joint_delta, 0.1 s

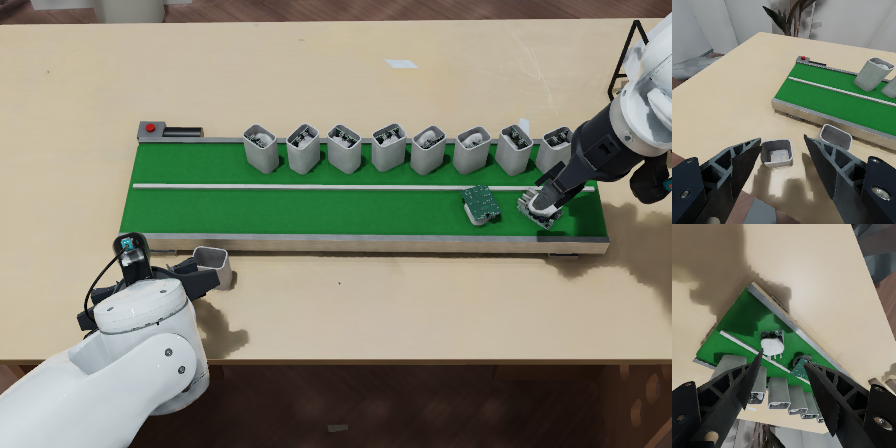R joints -6 -56 -17 -45 -122 -38 -51, 584 -229 99, 16 33 -93, -71 69 13, 49. L joints 77 -47 -50 -113 -82 16 75, 457 251 80, 66 29 -69, 40 -92 0, 51. Camera 3 -3 869, 57 4 -82, 4 -100 -2

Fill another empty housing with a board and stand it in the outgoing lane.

R515487479486475486521501 L500477499505507482538501
